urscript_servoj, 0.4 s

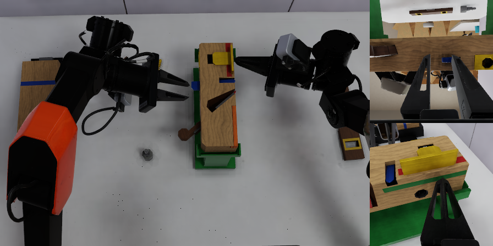R joints 15 122 -71 -37 56 -16, 450 -60 144, 29 94 -16, 95 -30 0, 0. L joints -19 123 -106 42 -58 -118, 388 56 139, -3 -89 -46, 100 -5 3, 24. Camera 75 57 913, 30 0 -95, -2 -100 0
servoj([0.2627, 2.1247, -1.2373, -0.6474, 0.9696, -0.2754]) # right
rq_move(255) # right
servoj([-0.3237, 2.1493, -1.8536, 0.7289, -1.0132, -2.0596]) # left
rq_move(190) # left

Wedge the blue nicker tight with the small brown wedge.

servoj([0.2668, 2.1273, -1.2378, -0.6478, 0.9708, -0.2800]) # right
servoj([-0.2357, 2.0695, -1.7605, 0.7141, -0.9751, -1.7683]) # left
rq_move(182) # left
